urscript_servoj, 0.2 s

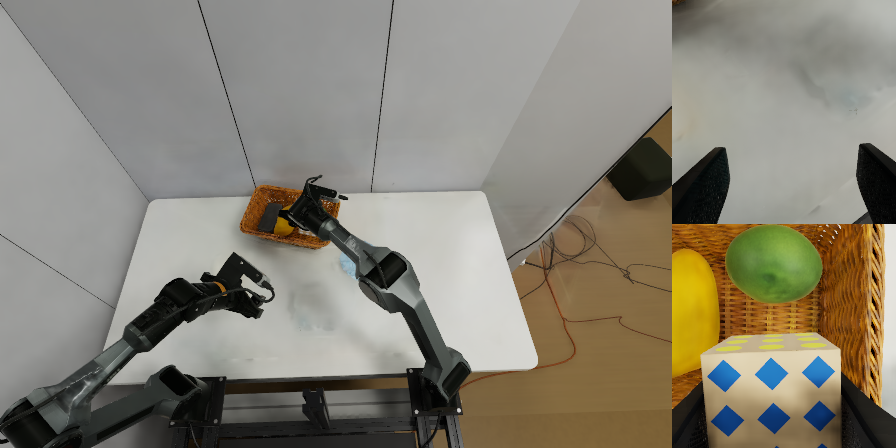R joints 44 130 -115 -20 60 63, 447 9 137, 44 0 -90, -23 -97 -10, 54. L joints -37 59 -42 2 49 -4, 200 151 219, 40 -29 -87, -59 -81 0, 70. Camera -132 -49 1020, 54 -2 -84, -4 -100 -1
servoj([0.7600, 2.2631, -1.9990, -0.3478, 1.0551, 1.0988]) # right
rq_move(116) # right
servoj([-0.6465, 1.0355, -0.7350, 0.0279, 0.8480, -0.0756]) # left
rq_move(75) # left

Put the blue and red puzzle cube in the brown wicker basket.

servoj([0.7494, 2.4053, -2.0709, -0.3741, 1.0174, 1.1669]) # right
rq_move(221) # right
rq_move(73) # left
